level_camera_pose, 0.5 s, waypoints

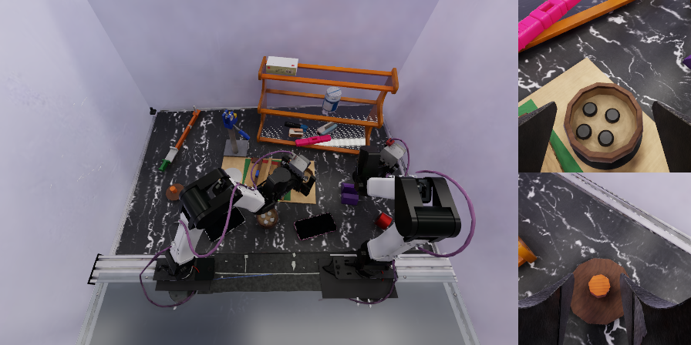R 447 785 473, 76 36 54, 58 0 -81, 44. L 147 777 455, 70 19 69, 70 0 -72, 91. Camera 845, -3 86 51, 100 4 0
R612696368576536554558500419044 L537694364570519569570500428091

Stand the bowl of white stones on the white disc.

R606689364577537552557498418045 L517685343572528563566500424091
